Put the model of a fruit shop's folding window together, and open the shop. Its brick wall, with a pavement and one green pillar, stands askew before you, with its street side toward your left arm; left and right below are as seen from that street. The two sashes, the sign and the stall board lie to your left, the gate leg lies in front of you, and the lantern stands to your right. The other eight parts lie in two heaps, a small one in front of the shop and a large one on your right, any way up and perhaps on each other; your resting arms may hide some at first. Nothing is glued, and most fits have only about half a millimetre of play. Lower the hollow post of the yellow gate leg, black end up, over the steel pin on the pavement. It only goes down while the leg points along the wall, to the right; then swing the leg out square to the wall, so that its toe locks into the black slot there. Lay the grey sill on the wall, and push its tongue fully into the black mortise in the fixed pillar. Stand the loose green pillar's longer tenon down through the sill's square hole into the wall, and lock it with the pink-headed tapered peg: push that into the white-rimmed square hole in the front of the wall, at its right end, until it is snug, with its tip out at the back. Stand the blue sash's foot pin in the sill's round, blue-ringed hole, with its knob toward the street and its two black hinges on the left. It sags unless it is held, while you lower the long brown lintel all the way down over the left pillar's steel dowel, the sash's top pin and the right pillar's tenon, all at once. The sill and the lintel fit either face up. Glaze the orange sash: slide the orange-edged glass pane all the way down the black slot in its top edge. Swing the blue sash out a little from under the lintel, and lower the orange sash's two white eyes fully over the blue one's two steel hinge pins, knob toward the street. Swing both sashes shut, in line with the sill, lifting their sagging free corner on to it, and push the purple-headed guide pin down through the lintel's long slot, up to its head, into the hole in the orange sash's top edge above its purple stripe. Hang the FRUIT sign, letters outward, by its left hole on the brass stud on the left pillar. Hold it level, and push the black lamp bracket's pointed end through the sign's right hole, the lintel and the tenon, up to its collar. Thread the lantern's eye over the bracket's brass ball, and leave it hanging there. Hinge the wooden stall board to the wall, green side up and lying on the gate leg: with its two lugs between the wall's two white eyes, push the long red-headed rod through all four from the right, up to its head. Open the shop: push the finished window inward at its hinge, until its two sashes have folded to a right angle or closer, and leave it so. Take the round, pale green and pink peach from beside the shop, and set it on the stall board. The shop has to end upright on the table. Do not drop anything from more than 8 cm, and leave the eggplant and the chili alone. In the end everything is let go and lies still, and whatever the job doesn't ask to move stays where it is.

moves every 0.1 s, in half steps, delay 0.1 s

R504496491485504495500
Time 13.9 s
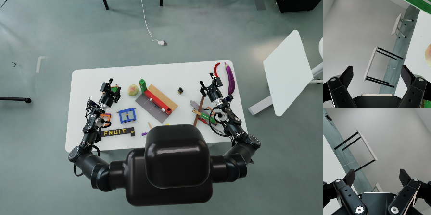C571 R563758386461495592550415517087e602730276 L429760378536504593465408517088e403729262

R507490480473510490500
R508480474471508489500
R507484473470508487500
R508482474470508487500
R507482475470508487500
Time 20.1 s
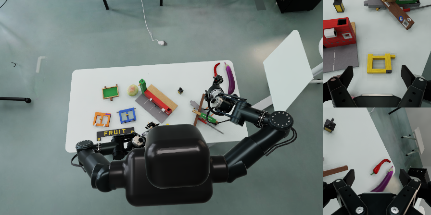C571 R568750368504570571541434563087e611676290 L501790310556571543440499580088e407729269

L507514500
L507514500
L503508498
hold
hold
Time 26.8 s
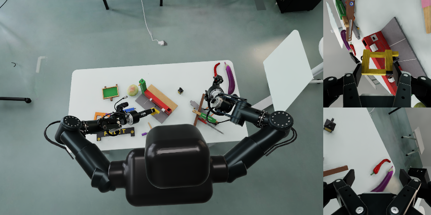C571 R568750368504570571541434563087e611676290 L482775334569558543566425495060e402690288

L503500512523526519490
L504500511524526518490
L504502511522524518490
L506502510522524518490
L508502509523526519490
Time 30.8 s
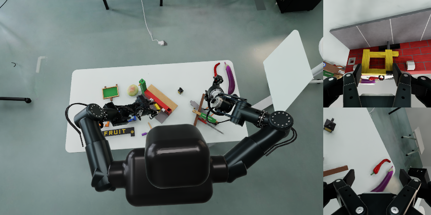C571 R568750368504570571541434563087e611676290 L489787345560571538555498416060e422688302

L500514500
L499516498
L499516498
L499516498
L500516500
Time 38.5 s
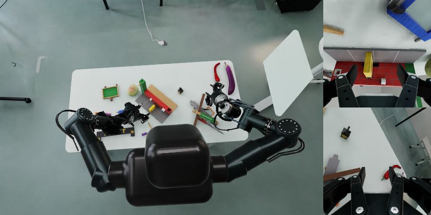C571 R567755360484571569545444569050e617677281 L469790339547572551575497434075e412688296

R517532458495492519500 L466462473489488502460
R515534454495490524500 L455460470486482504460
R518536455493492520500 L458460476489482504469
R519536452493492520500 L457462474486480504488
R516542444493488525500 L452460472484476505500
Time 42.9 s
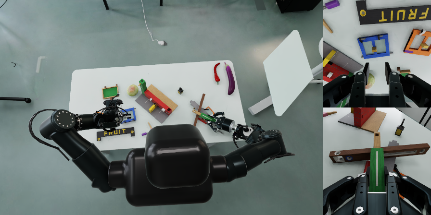C571 R570793328429553546544482588028e618703277 L439768324497594533600501506033e409657285

R500500500500500500473
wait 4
R495478499500498500490
R490454494499496498490
R474452487495492496490
R457462481493490492490
R441478474492486493490
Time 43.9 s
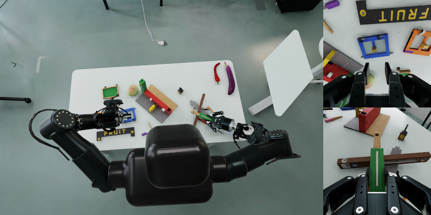C571 R566787326428557541539484591028e620696276 L439768324497594533600501506033e409657285

R436490470492484493490
R442498471492486493490
R442500471492486493490
R435502468492484493490
R433502467490484494490
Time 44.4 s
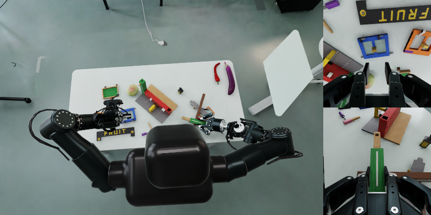C571 R553786319429564528528489595028e620692277 L439768324497594533600501506033e409657285

R433504467491482496490
R433506465493482495490e488522519
R435508464493482495490e486524520
R434508462493484500490
R434512462495482499490
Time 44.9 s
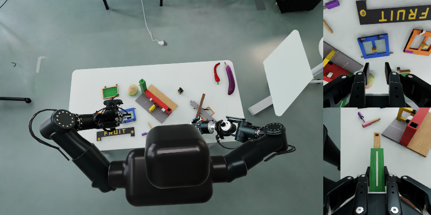C571 R535788310430570511512496599028e616697283 L439768324497594533600501506033e409657285

R443510466496484500490
R450510469498486501490
R455514470497488499490
R459512473498488501490
R470512480498492501490
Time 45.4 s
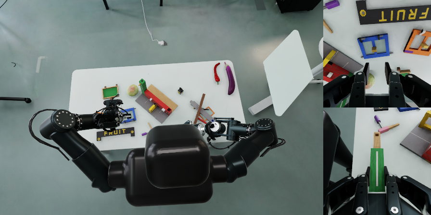C571 R522792302430571500499499600028e611703289 L439768324497594533600501506033e409657285

R480516486500494500490
R486516487
R490512490498496501490
R494512494
R496514498
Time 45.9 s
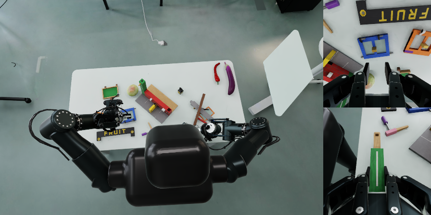C571 R518795299430571496495500600028e608707291 L439768324497594533600501506033e409657285

R497516495
R495514496
R496512498
R499506498
hold
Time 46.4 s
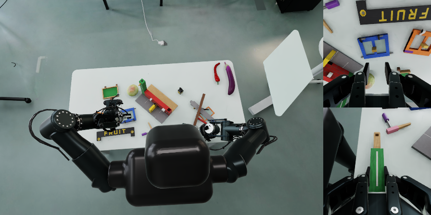C571 R517798299430571496494500600028e606709292 L439768324497594533600501506033e409657285

hold
hold
R500504500
R500508500
R499510498
R499510498
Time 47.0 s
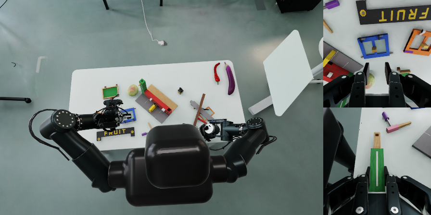C571 R517799299430571496494500600028e606709292 L439768324497594533600501506033e409657285

R499506498500500500516
R500502500500498500516
R500500500500498500513
hold
hold
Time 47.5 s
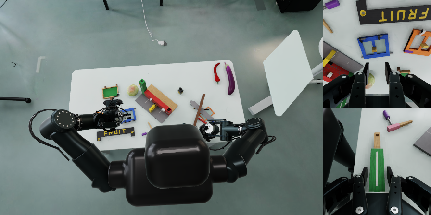C571 R517800298430571495494500600042e606710292 L439768324497594533600501506033e409657285

hold
R510476501501498497500
R521454504
R526450517503492494500
R528458525506484490500
R527466535510478485500
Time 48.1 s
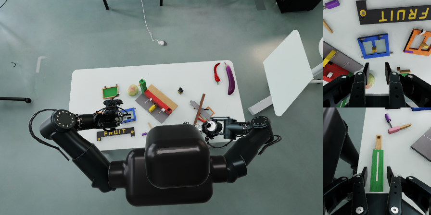C571 R521794299432573493490500599042e608704291 L439768324497594533600501506033e409657285

R529478539510474481500
R525482539509472479500
R523486540508472477500
R522486538508472477500
R523486540508472477500
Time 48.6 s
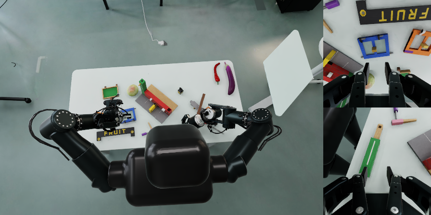C571 R529788307451585482464499593042e603693299 L439768324497594533600501506033e409657285

R524488537508470477500e446450543
R524488537508470477500e435442544
R526488541509468476500
R526488541510468478500
R529488539511468480500
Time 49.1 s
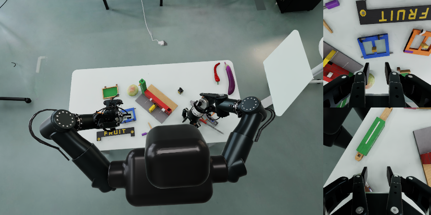C571 R536785316475594478440503580042e590682308 L439768324497594533600501506033e409657285

R532488539512468481500
R532490539514468485500
R534492538517468486500
R535494537518470487500e459466501
R534494536519470489500e456462500
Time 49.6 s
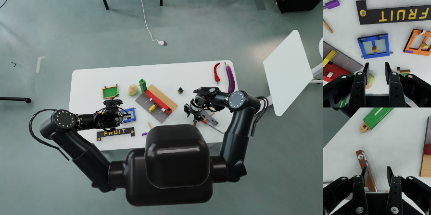C571 R544783326495599486420504560042e577672311 L439768324497594533600501506033e409657285

R538494538521470488500
R536496535522472490500
R537500532521476492500
R532502528520480495500e485480495
R521502516512488497500e480484498
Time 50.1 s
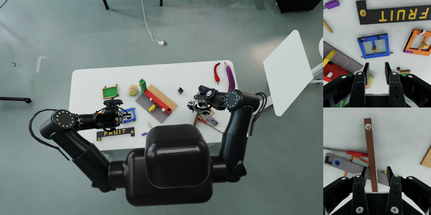C571 R553783334505600504408503540042e573666310 L439768324497594533600501506033e409657285

R515508510507492496500
R513514511508492498500
R513516506508494498500
R507514500
R502516499
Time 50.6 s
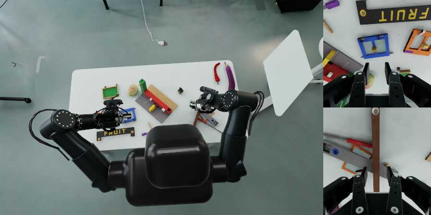C571 R557785338506599514405501532042e570665310 L439768324497594533600501506033e409657285

R501516502
R503516501
R503516501
R503510501
hold
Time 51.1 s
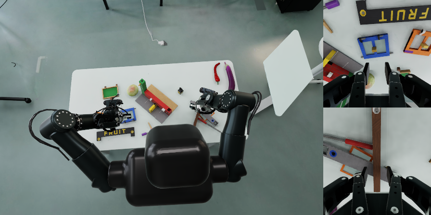C571 R558789339506599514405501532042e570668311 L439768324497594533600501506033e409657285

hold
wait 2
R500512500500498500500
R499522503
R501526502
R500520500
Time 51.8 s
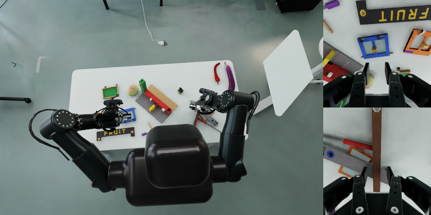C571 R558792339506599515405501531042e569671312 L439768324497594533600501506033e409657285

R500516500
R500510500
R500510500
R500512500
R500514500
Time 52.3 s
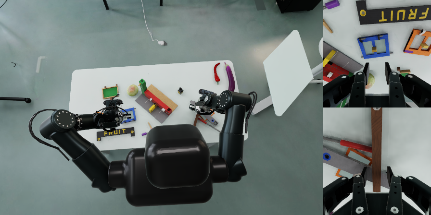C571 R558795339506599515405501531042e569674313 L439768324497594533600501506033e409657285

R500512500
R500506500500500500460
R500502500500500500460
R499500503502500499471
R498500501500500500484
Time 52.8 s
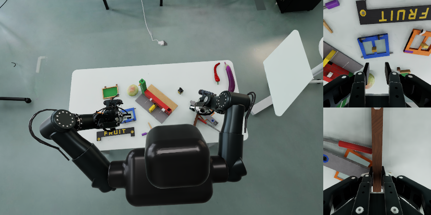C571 R558797339506599515405501531017e569675313 L439768324497594533600501506033e409657285

R499500498500500500484
R500500500500500500484
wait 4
R507474500
R514450501498498501490
R539446508498496501490
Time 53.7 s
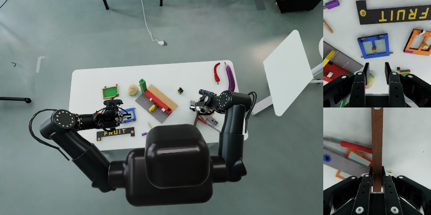C571 R559794339506599514405501531017e570673313 L439768324497594533600501506033e409657285

R558456508498494501490
R543474507
R546486508498496501490
R561492506494492501490
R579494510494496501490
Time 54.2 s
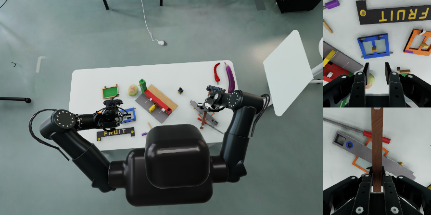C571 R570787340504599511403501525017e577667310 L439768324497594533600501506033e409657285

R548496507
R547500505497498499490
R560504504496492500490
R577506506496494500490e541522490
R550504503
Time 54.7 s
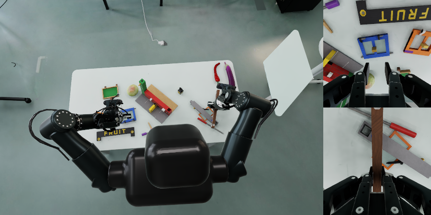C571 R585787341503600506402501519017e584669308 L439768324497594533600501506033e409657285

R549510504498498501490
R559516505497494502490
R574518504496496500490
R570522501496496500490
R563522501496496500490
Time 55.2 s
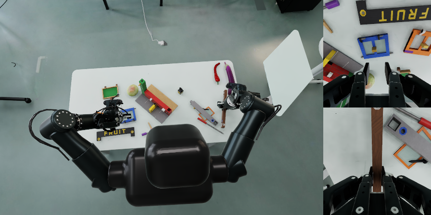C571 R600790342501600503401500514017e590675307 L439768324497594533600501506033e409657285

R553520500
R531512501
R521514500499498498490
R519518501
R519520501497498499490
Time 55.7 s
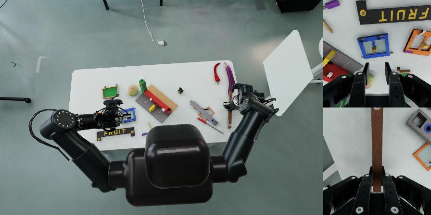C571 R610794342501600501401501512017e593683307 L439768324497594533600501506033e409657285

R516516500
R510514501
R504514500
R500514500
R500514500
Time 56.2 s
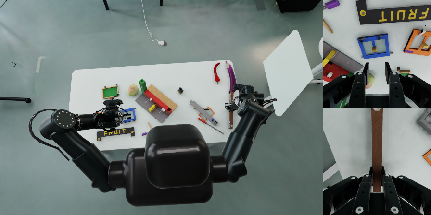C571 R613798342501600500401501511017e593689307 L439768324497594533600501506033e409657285

R501514502
R499510503
R499504503
hold
hold
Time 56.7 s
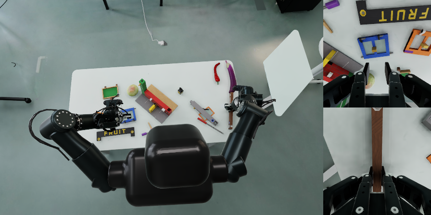C571 R613800342501600500401501511017e592692307 L439768324497594533600501506033e409657285

hold
R498504501497498502490
R497506499494498501490
R500510500493500500490
R500510500491500501490
R502508499496498500536
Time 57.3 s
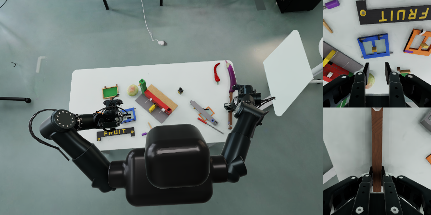C571 R612801342500600495401501511017e591696307 L439768324497594533600501506033e409657285

R502506499499498498536
R502502499499500498529
R502500499500500500510
hold
hold
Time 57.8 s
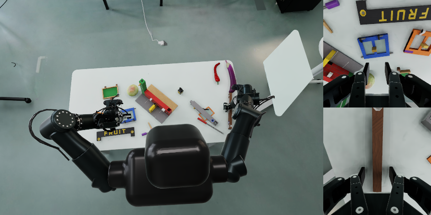C571 R612802342500600494401501510051e590699307 L439768324497594533600501506033e409657285

hold
hold
R509492499
R515486498
R520484498
R519484496
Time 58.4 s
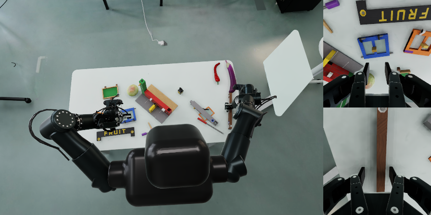C571 R614801342500600494401501510051e591698307 L439768324497594533600501506033e409657285

R520486498
R520490498
R520492498
R521494497
R521496497
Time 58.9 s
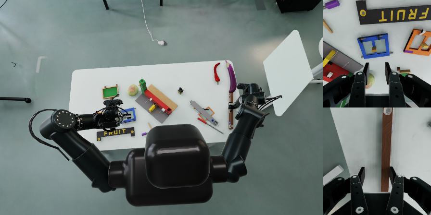C571 R619797342500600494401500510051e593698306 L439768324497594533600501506033e409657285

R520500495
R516502495
R507490496
R502478496
R499480503
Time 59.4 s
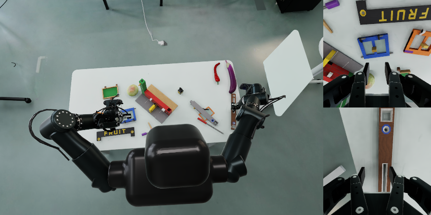C571 R622796341500600494401501510051e594699305 L439768324497594533600501506033e409657285

R499492503
hold
hold
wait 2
R492482498503496501500
R485464497504492500500
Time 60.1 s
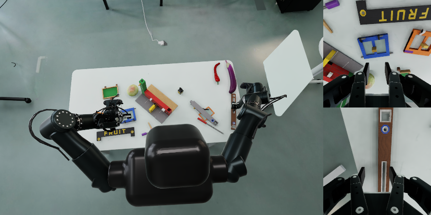C571 R622794341501600494400501510051e595694305 L439768324497594533600501506033e409657285

R466462501513486502500
R454470501518480503500
R441480495519476505500
R440488496521472504500
R436492493519470505500
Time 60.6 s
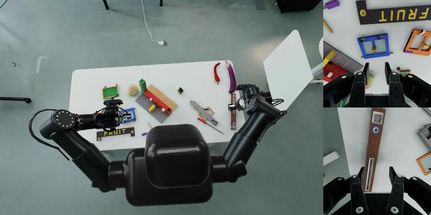C571 R613788340500600508400500492051e596675303 L439768324497594533600501506033e409657285

R435492491519470505500e518466476
R436494493521470504500e520472475
R433494492522472506500
R437494490521472504500
R438494489521472504500
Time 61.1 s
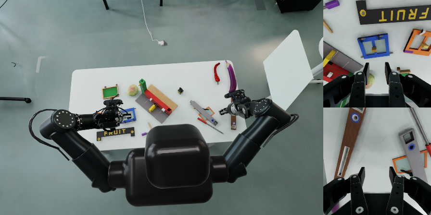C571 R597786339492596526406502465051e599667299 L439768324497594533600501506033e409657285

R437494490521470504500
R438496489520470502500
R438496489520472502500
R437496488520470502500
R442502487518472503500
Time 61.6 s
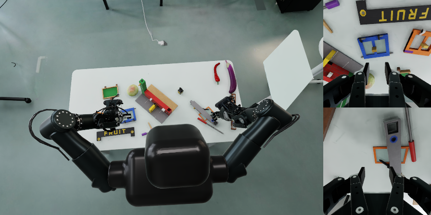C571 R581784338481589542419510442051e599666298 L439768324497594533600501506033e409657285

R452506489514478504500
R469506490507486500500
R476510495505490501500
R477514500505490501500e501522506
R481516499504492500500
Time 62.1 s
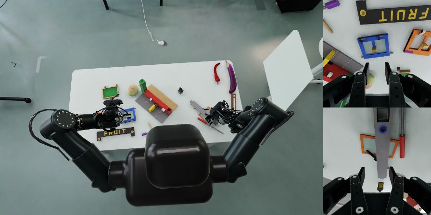C571 R572786337472583547429515431051e597670301 L439768324497594533600501506033e409657285

R490510499
R495510499
R495512503
R495516503
R495516503e507518500
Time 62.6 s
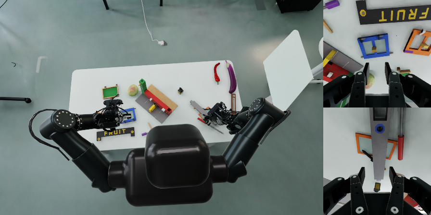C571 R570789337471583548431517429051e597673302 L439768324497594533600501506033e409657285

R497514502500498500500e508518498
R501508502
hold
hold
hold
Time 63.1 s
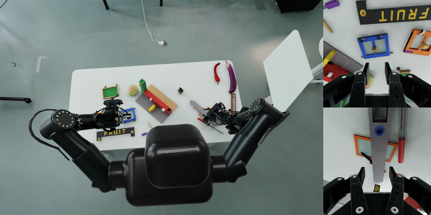C571 R569791337471583548432517429051e598676302 L439768324497594533600501506033e409657285

R495512503
R496522505
R498526504
R497522502
R497518502
R498510501e507512496
